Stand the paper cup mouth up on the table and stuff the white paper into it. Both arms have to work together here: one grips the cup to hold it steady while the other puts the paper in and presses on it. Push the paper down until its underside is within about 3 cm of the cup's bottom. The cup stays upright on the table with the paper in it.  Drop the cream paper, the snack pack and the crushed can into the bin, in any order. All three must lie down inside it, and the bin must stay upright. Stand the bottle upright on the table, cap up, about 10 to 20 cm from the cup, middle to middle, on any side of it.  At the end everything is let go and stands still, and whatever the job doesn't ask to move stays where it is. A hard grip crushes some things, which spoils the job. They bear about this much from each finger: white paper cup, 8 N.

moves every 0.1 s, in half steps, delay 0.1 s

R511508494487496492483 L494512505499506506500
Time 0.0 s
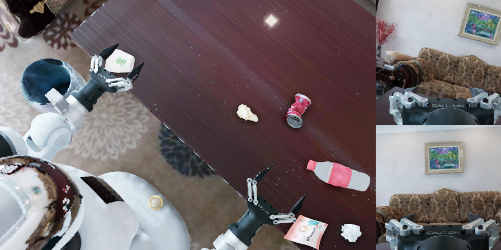C576 R565732276567485573574503433102e457748152 L466736359567500575572475435101e356745235

R522518489474494485484 L487522509500512510500
R537530480458490474488e578464440 L474540519500520517500e408472578
R545536477449486468500e590454434 L468554524499524523500e391460598
R554542472441486464500 L461566531500530530500
R556544468440486462500 L454574536499536533500
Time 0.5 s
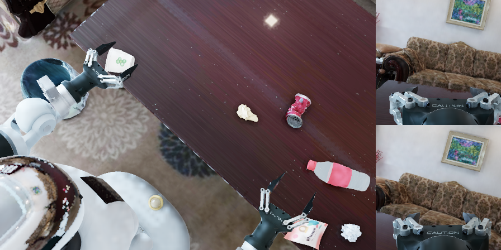C576 R574739272557500582576462448086e473740142 L461746363579512559561485422101e341739251

R556542468440486462500 L446578542500536534500
R558544467440486462500 L445582543499536536500
R557542470441486464500 L445582543499536536500
R559544469440486465500 L443582544499534536500
R556542468438484463500 L443582544498534534500
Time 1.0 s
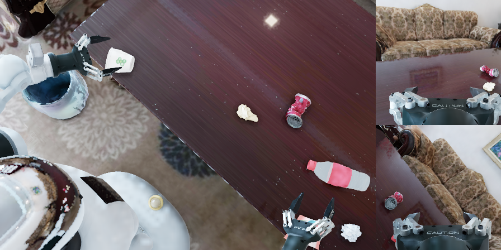C576 R588750265550528582560420491086e494725133 L449765371588538529532499405101e328727279

R556542468440484462500 L445580543498536534500
R556542468440486462500 L444580546500536534500
R556542468441486464500 L443580544500536534500
R555540470441484464500 L447576539498534531500
R556542468441484464500 L450568540498530531500
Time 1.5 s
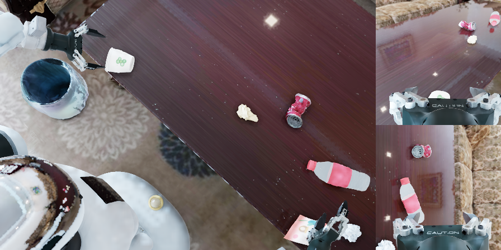C576 R602761257553552567527415544086e514708132 L437784379578562500497503400101e327713308

R555542470438486463500 L457558532499524526500
R555544470438486463500 L467544527500520520500
R550544473440484465500 L475534516498514514500
R552546469440484465500 L481522514500510510500
R552546469441484464500 L488514507499504506500
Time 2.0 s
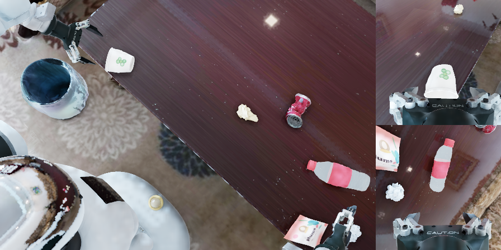C576 R619771249567562541490453588086e535690143 L429795384566574487480500402101e333702326

R551548468440486465500 L495506504
R543544471446488470500
R539536476453488473500
R531530477465490479500
R521524485475494486500
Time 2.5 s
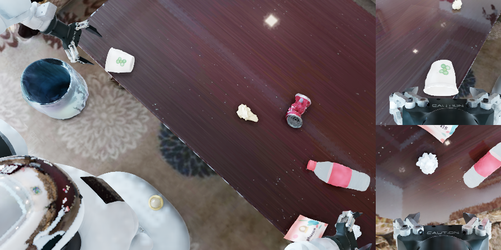C576 R628779244578557525474493596086e549679157 L429795384566574486480500402101e333701328

R511514487486498495500
R502506496
hold
hold
hold
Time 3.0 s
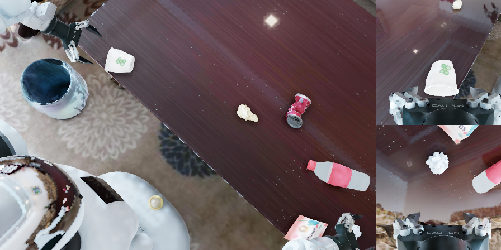C576 R629781242579557522473500596086e553678163 L429795384566574487480500402101e334700329

R502528499499500498489 L507510500500500500493
R502556499499500498489 L514520499500500500493
R499598496498500501491 L525540497500502500494
R502618493 L534552492
R504618492e532560571 L541568485
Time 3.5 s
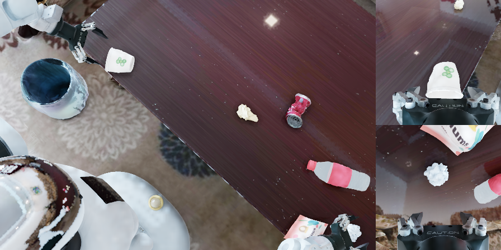C576 R630799243580556523473499596075e559682175 L436803385566574487479502402094e338705332

R503610490e519570553 L556576478
R503584490 L551558485
R501560494 L537542490
R503526498 L516522495
R500510500 L505510494
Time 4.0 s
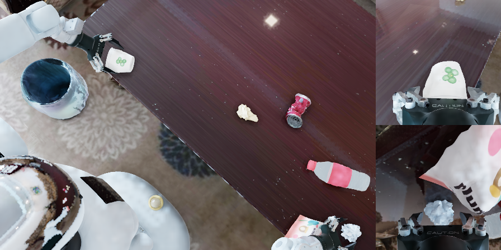C576 R631815241580556522473500596074e563691185 L445814382566574486479501402094e342719331

hold
hold
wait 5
R500500500500500500495 L500500500500502500495
R500498500500500500495 L500498500500502500495
R500498500500500500495 L500498500500500500495
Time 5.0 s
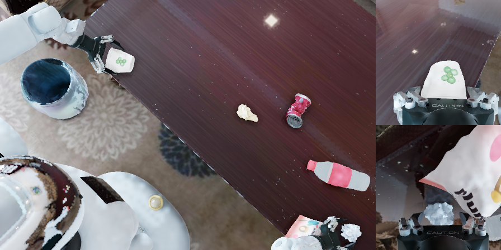C576 R631815242580556522473500596070e563692186 L445814382566574486479500402090e342720331

R500500500500500500495 L499500498500500500495
R500500500500500500495 L502498499500502500495
R500500500500500500495 L501496502500502500495
R500498500500500500495 L500500500500500500495
R500500500500500500495 L497502500500500500495
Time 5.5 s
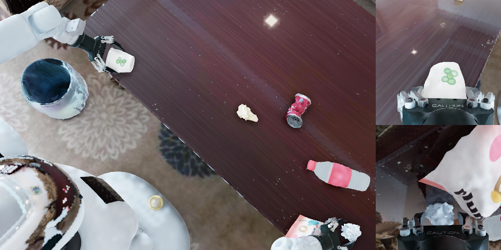C576 R630815242580556522473500596063e563692186 L445814382566574486479500402082e342720331

R500500500500500500495 L500500500500500500495
R500500500500500500495
R500500500500500500495
R500500500500500500495 L500500500500500500508
R500500500500500500495
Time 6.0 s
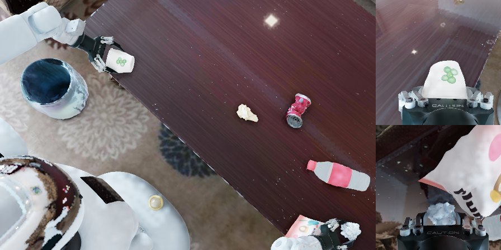C576 R630815242580556522473500596055e563692186 L445814382566574486479500402082e342720331

R500500500500500500495
R500500500500500500495
R500500500500500500495
R500500500500500500495
R500500500500500500495
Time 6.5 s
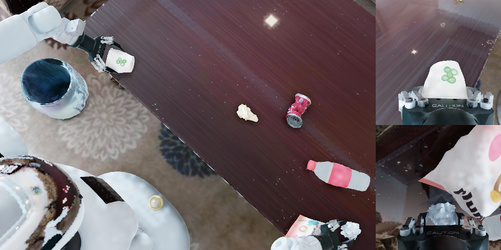C576 R630815242580556522473500596050e563692186 L445814382566574486479500402082e342719331

R500500500500500500495 L505472496
R500500500500500500508 L511444492
L539428476519518499500
L561430455533534498500
L581444435542548496500
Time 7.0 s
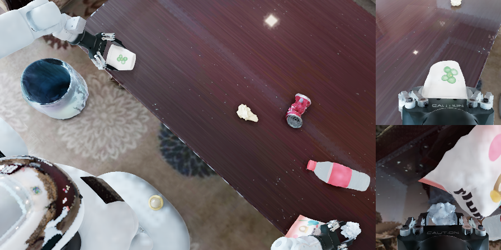C576 R630815242580556522473500596048e563692186 L450802378564576488469512406082e341714332

L591458431549552496500
Re496504488 L601468421550554493500
Re496506488 L605474413550556493500
R499502496 L609480412548554494500
L614480409548554494500
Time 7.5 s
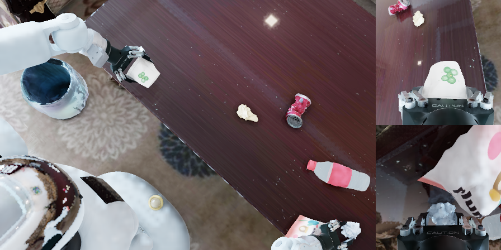C576 R631815242580556522473499596048e563692185 L476796360561579496430552451082e348721335

L614484406548554494500
L614488406548554494500
L616492405548554494500
L616492405548554494500
R498468501 L618494403548554494500
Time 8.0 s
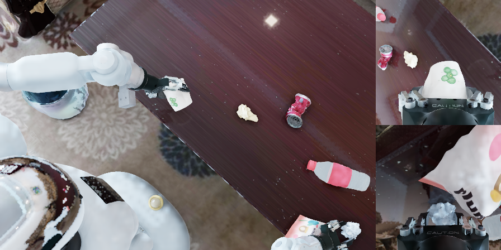C576 R631815242580556522473500596048e562690182 L501794342563578503422562509082e365737337

R497438502 L616498407549554496500
R481406521500502510500 L614502406548554497500
R462392536498502524500 L612506410548554497500
R435392567500504540500e467452432 L609510412548552497500
R416406582498510554500 L608514413550552498500
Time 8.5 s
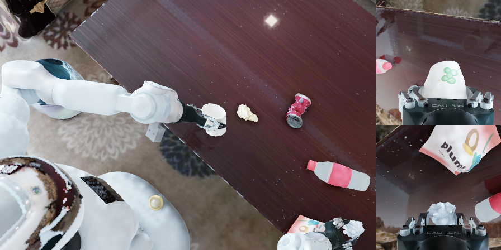C576 R622796245569571516477500597048e559681174 L530794321568573507444546569082e393749338

R403420601497508557500 L604518416550552498500
R404434603496506555500 L604522419549552499500
R404452598495506554500 L592528430546548498500
R407460596495508554500 L586532434546546498500
R404472596493510555500 L563540451531532502500e587466510
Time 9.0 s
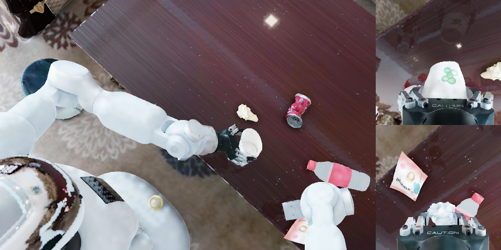C576 R591783270517598506488496599048e562673187 L558799301573568506487506599082e421749338

R406478594492510556500 L549540462517518503500e572470504
R403492591491510559500 L532540479508506501500
R405500590489512560500 L522538479
R420524576491510549500e505520618 L512532489
R435544567494508536500e499530603 L507526492e513494501
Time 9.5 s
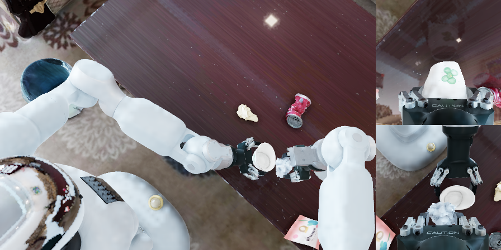C576 R566782291470595500496499600048e565673210 L565807297574568506492500600082e432746337

R468554534496506518500 L504524495e510492503
R489554513 L502520496
R500530503 L500514497
R497510500 L500506497
L501500494
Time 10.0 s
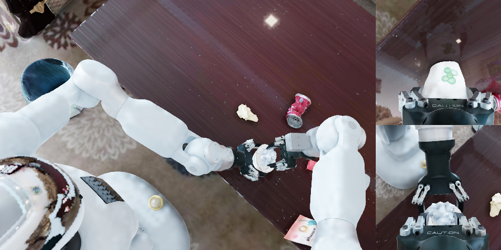C576 R561791295462592499499501600048e565678222 L565810297573568506491500600082e433745337

L501500494
L501500494
L499502496
hold
hold
hold
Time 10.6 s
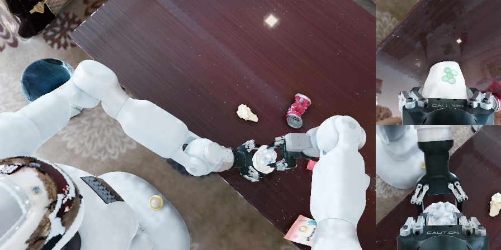C576 R561791296462593499499500600048e565679222 L565810296573568506492500600082e434745337

hold
R498522501
R494544502
R490552497
R495544496
R499532498
R499528498
